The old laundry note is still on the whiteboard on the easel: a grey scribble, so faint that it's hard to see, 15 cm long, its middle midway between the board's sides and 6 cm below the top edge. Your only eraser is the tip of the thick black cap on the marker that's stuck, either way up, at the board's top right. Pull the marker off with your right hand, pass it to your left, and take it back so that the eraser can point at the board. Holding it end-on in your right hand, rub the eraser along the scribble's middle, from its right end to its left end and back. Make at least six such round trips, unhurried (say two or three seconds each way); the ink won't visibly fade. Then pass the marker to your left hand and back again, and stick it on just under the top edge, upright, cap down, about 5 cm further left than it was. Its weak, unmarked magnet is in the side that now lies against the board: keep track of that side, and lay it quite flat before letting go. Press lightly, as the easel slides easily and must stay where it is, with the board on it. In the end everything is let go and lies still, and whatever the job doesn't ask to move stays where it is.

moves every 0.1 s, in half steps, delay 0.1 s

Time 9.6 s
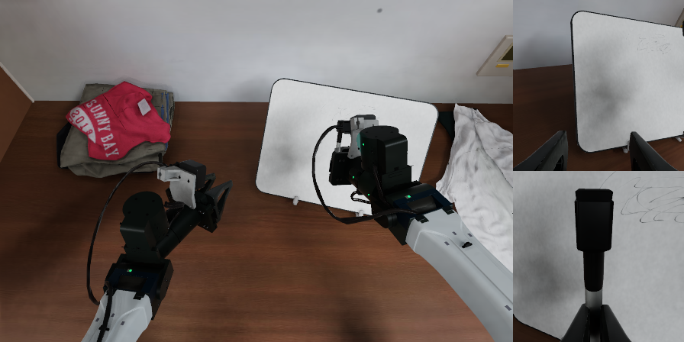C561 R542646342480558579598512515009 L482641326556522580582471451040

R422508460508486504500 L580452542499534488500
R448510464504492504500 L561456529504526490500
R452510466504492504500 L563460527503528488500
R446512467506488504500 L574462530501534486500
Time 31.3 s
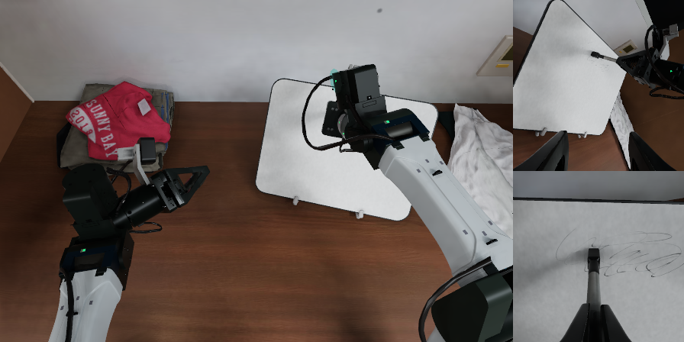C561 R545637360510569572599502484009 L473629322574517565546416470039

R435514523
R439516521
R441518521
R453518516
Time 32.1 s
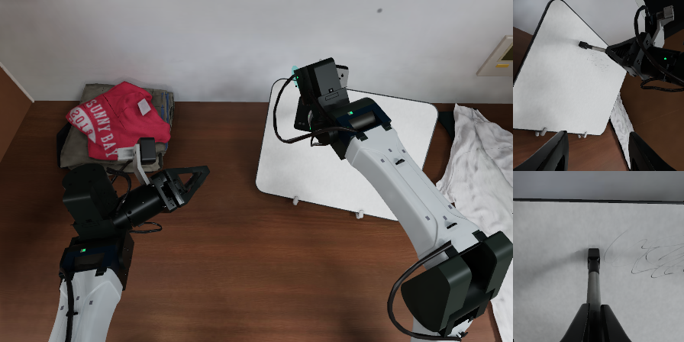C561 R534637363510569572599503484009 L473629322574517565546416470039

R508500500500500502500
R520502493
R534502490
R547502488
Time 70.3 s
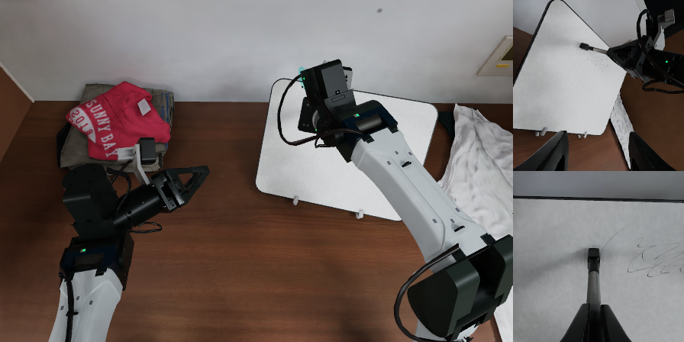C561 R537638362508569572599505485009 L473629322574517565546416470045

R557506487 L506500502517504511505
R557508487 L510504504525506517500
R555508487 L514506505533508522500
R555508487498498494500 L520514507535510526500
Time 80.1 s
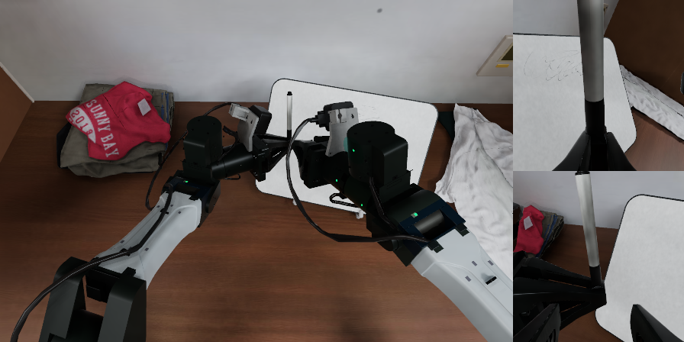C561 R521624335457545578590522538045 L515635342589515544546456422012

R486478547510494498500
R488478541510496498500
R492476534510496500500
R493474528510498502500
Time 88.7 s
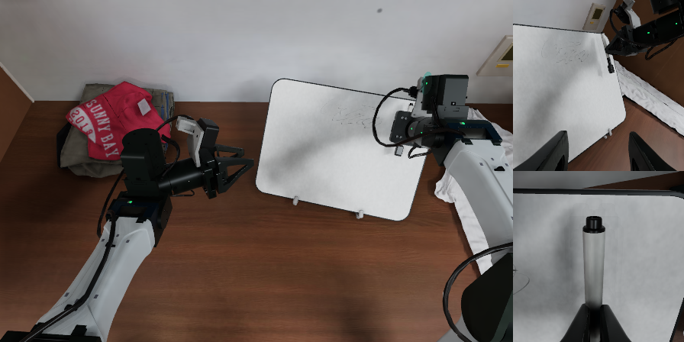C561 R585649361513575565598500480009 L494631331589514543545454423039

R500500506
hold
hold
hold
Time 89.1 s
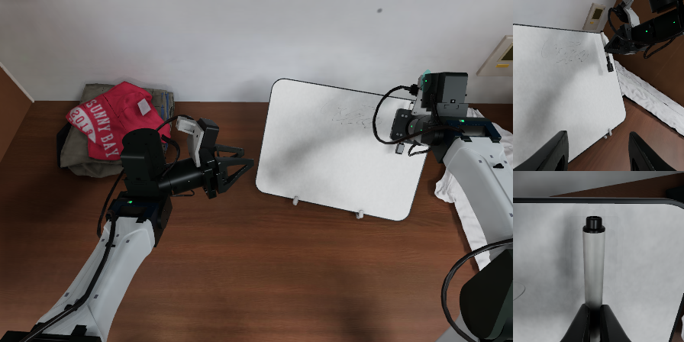C561 R586649362514575565598499479009 L494631331589514543545454423039

hold
R500506504
R500510508
R500512508
R502510510
R503508512
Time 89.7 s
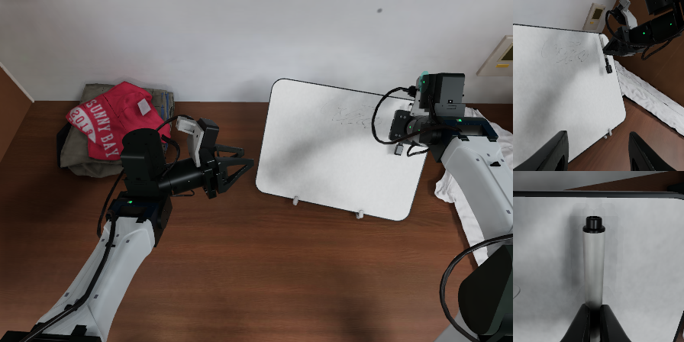C561 R586651362514576563598499479009 L494631331589514543545454423039

R500504510
R498506510
R500506510
R500504510
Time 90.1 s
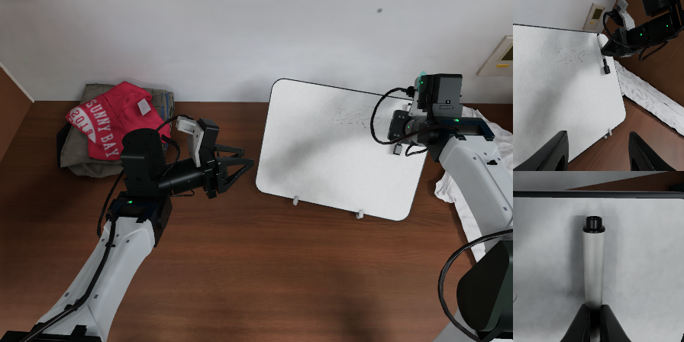C561 R586653364514576563598499479009 L494631331589514543545454423039

R500500508
R500496506
R500494504
R498494504
R498494504
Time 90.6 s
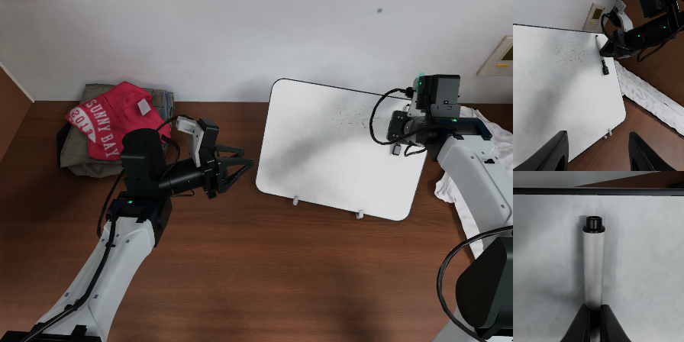C561 R586653364515576564598499479009 L494631331589514543545454423039

R498496502
hold
hold
hold
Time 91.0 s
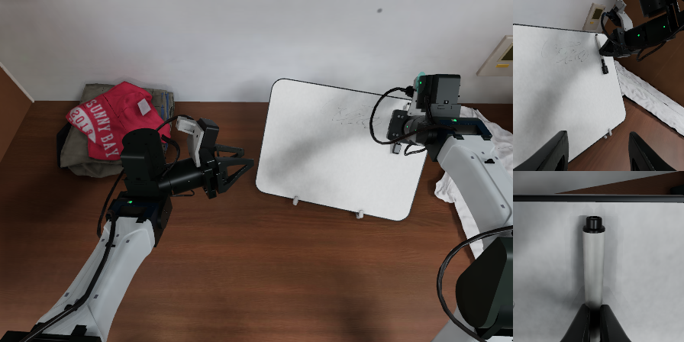C561 R586653364515575564598499479009 L494631331589514543545454423039

hold
hold
R500500500500500500521
R500500500500500500521
R500500498498500500512
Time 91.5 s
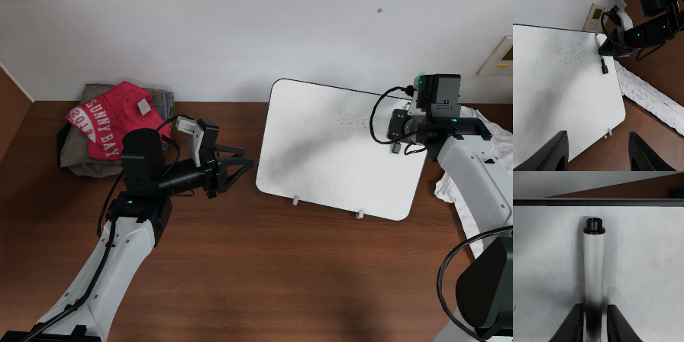C561 R586653365515575565598499479029 L494631331589514543545454423039

hold
hold
hold
R498492492
R495484486
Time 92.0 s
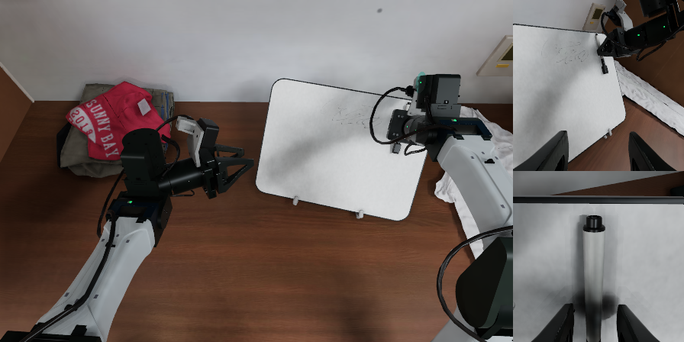C561 R586653364515576564598499479029 L494631331589514543545454423039

R493460470
R492436456
R487410445508500500500
R483396441512500499500
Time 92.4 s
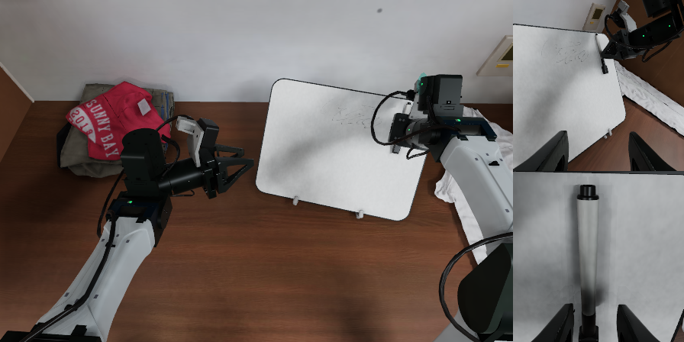C561 R585647357514578561598498479029 L494631331589514543545454423039

R486424459510500500500
R491458478508502500500
R496486492
R496494492
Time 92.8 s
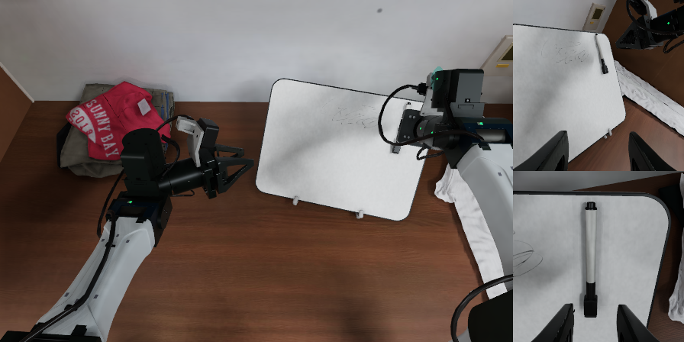C561 R584640354514575564598499480029 L494631331589514543545454423039

R496494492
R496494492
R498494494
R500494494
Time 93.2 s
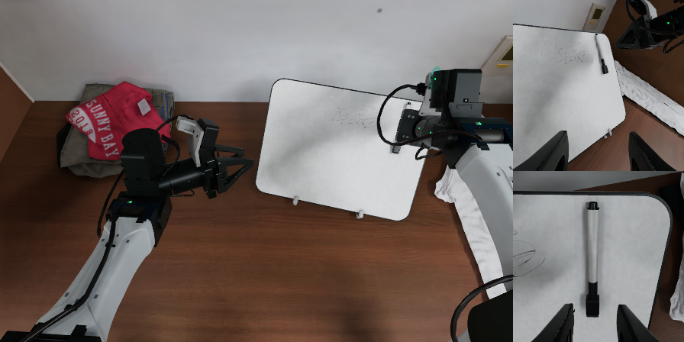C561 R584640354514575564598499479029 L494631331589514543545454423039

R502496494
R500498494
R500504496
R500508498
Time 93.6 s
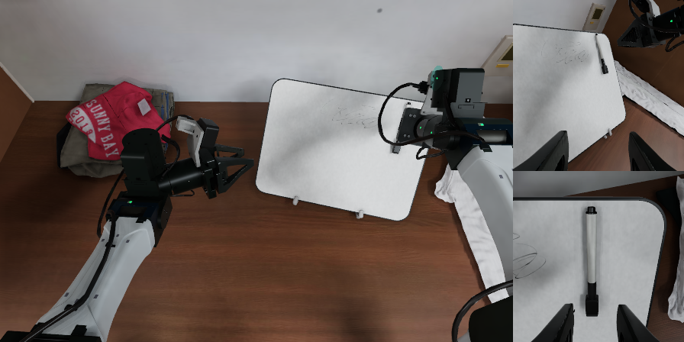C561 R584638354515574565598499478029 L494631331589514543545454423039

R500510498
R500510498
R500508498
R500504500
hold
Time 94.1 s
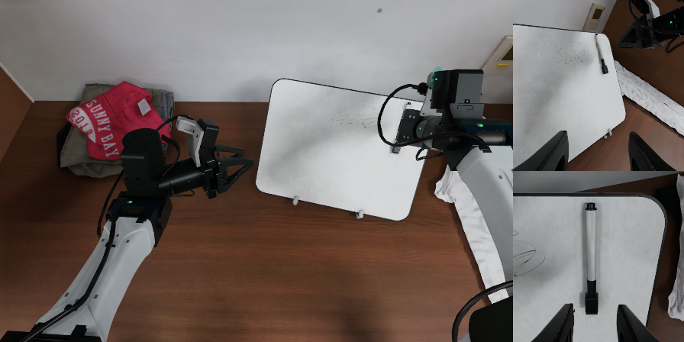C561 R584639353515575565598499478029 L494631331589514543545454423039

hold
hold
hold
hold
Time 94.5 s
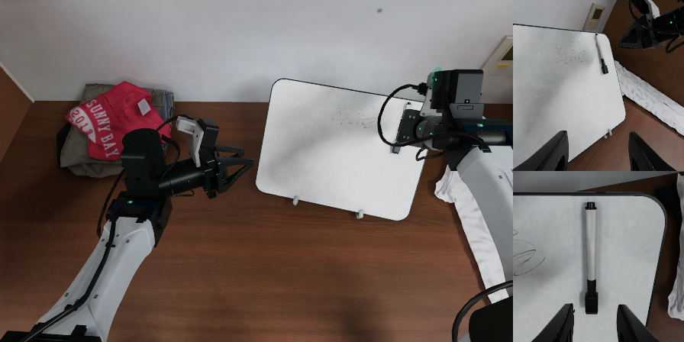C561 R584639353515575565598499478029 L494631331589514543545454423039

hold
hold
hold
hold
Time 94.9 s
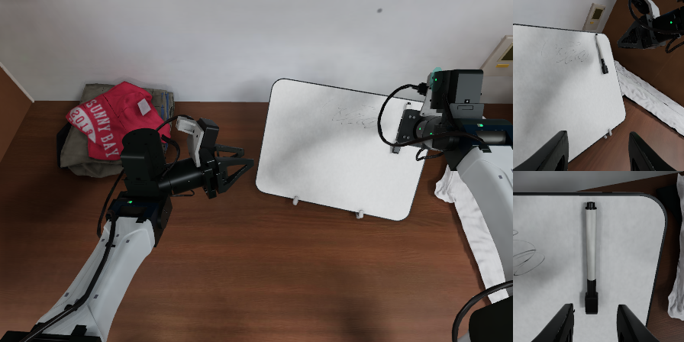C561 R584639353515575565598499478029 L494631331589514543545454423039

hold
hold
hold
hold
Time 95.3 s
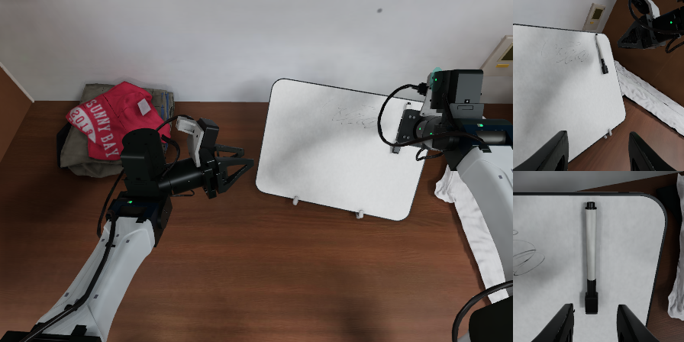C561 R584639353515575565598499478029 L494631331589514543545454423039

done
